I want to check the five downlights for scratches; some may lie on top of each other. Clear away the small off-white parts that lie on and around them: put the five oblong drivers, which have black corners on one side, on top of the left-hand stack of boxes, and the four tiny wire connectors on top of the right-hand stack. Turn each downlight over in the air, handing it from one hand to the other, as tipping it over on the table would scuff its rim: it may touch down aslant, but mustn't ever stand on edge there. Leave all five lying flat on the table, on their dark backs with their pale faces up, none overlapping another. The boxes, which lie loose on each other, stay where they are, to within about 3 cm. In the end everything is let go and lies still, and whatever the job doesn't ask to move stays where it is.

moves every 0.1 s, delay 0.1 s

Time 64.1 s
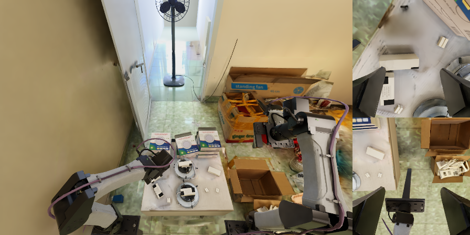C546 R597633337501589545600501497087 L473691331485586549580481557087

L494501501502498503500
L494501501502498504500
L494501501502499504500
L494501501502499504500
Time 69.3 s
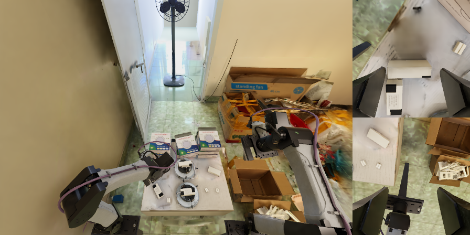C546 R585649330493592540598498521074 L470698330476586545581492558087

R457547496508465492492 L493520494493500507500
R457547498509465492487 L495513495495500505500
R458546499509465493492 L496510496496500504500
R457550499508465493487 L497508497497500503469
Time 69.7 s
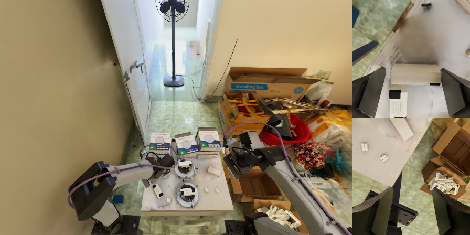C546 R570669323484593533582494557059 L469703329472587541581499558087

R455553499506466494492 L497508497497500503469
R457549499505468495489 L501494500501500499481
R461545500505472496494 L504481503505500494486
R472534503504480496494 L508462508511500488486
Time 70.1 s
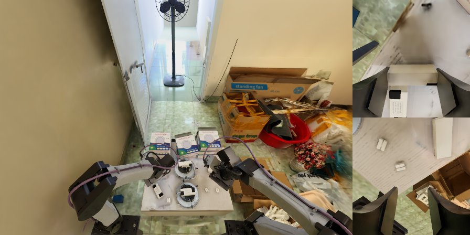C546 R556688317478595524555491583045 L469702329472587541581498558071

R481526504502486496500 L511447510515500483486
R491515507501493497500 L509436516510505488490
R497509506501496498500 L506431521505510495490
R500504504501497499500 L509435533498517504490
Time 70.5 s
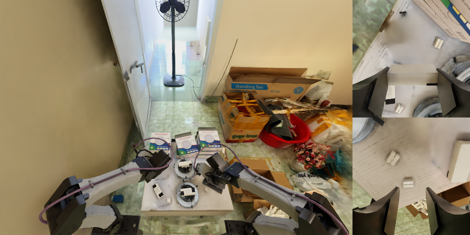C546 R551697316479596520542490590041 L472685333487583555581477554071

R500502502 L510440541495522509490
R501502501 L512458554494526511490
R501502500 L514475564494529512490
R502502500 L515490574496530511490
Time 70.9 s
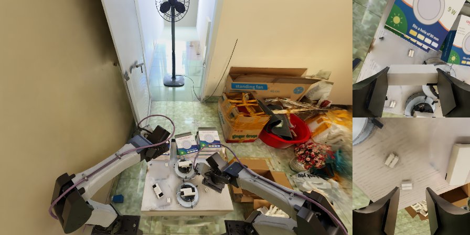C546 R550697317478595521541490590041 L475663350492580559590480539071

R502502500 L519495582499530509490
R502502500 L518499578499529508490
R501502500 L518501573499527507490
R501502499 L517508557498523505490
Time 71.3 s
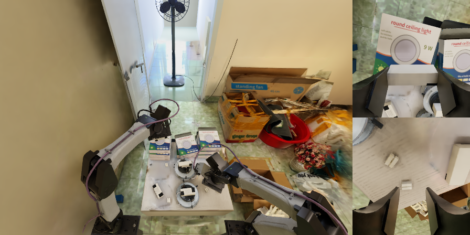C546 R550697317478595521541490591041 L478661375496581558598492517071

R502502500 L515516543497519505490
R502502500 L511520522495513503490
R502502500 L508519512495509501490
R501502499 L505512506496505499490
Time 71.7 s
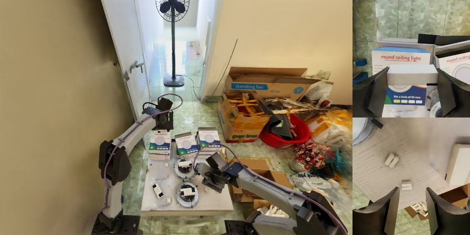C546 R550697317478595521541490591041 L481664387500582557600499501071

R501502499 L505506507498503498490
R502502500 L505505508498502497490
R502502500 L505506508499501497490
R502502500 L505507508498501497490
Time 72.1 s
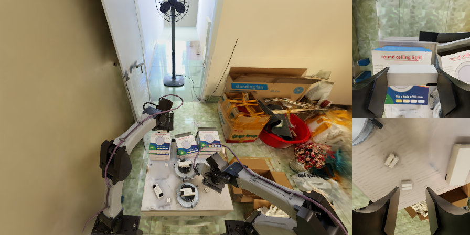C546 R550697317478595521541490591041 L481664386500583556600500499071

R501502499 L505508508498501497490
R501502499 L505508508498501497490
R502502499 L505508508498501497490
R502502500 L505508508499501497490
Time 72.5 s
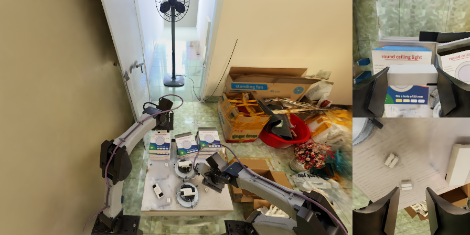C546 R550698317478595521541490591041 L480664386500583556600501499071

R502502500 L506508508499501496490
R501502500 L505508508499501496490
R501502499 L505508508499501496490
R501502500 L505508508499501496490
R502502500 L506508508499501496490
R502502500 L505508508499501496490
R502502499 L505507508499501497490
R501502499 L505507508
R501501499 L505507508
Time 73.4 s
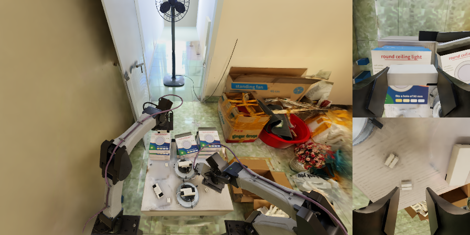C546 R550698317478595521541490591041 L481665386501583556600500498071

L505506508
R502501500 L505505508
L505505508
L505505508
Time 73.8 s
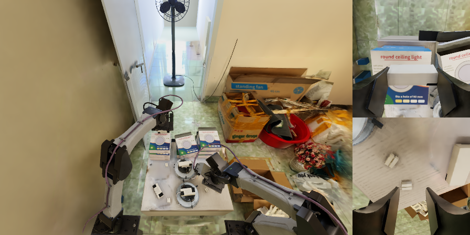C546 R550698317478595521541490591041 L481665386501584555600500498071

L504503508
L503499507
L503496505
L503495504
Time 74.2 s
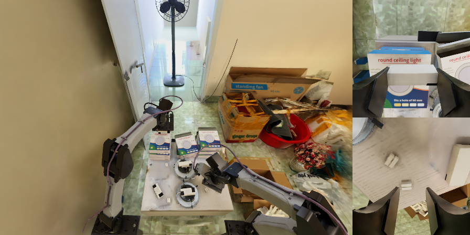C546 R550698317478595521540489591041 L481667388502584554600499498071

L503496503
L502496503
L502497503
L501497505
L500497507
L500497506
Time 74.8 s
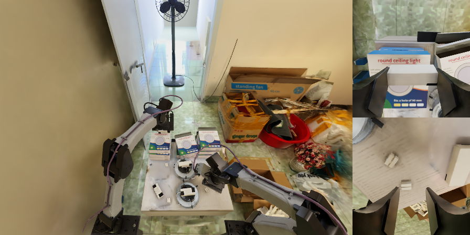C546 R551698317478595521540489591041 L481667388503584554600498498071

L500498505
L501498503
L502498503
L502498502
L502498502
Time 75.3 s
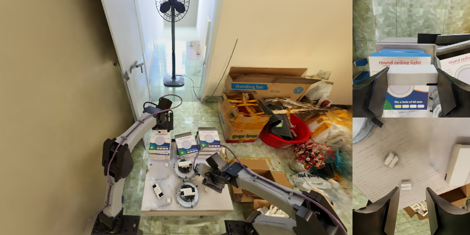C546 R551698317479595521540489591041 L481667389503584554600498498071

L502499502
L502498502
L502498502
L502498502
L501499501
L501499501
L501499501
L501499501
L501499501
L501499501
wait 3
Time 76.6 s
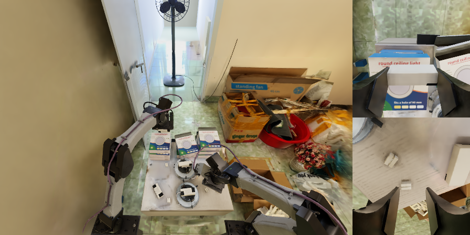C546 R551698317479595521540489591041 L481666389503583555600497498071

hold
R502507497497501497500 L500508500498500501490
R504513494494501495500 L500516501497500502490
R507520491490501492500 L501522501495500503490
R509523489488500491500 L501525501495500503490
R507519491490500493500 L500519500496500502490
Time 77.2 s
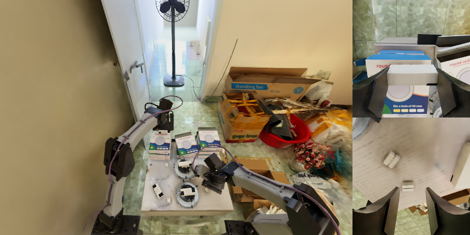C546 R552703315484598514539493592041 L481671390502585553600499498071

R506514493492500494500 L500512499497500502490
R504509494494500496500 L500505499
R504508494495500496500 L499504499
R503506496496500497500 L499503499499500501516
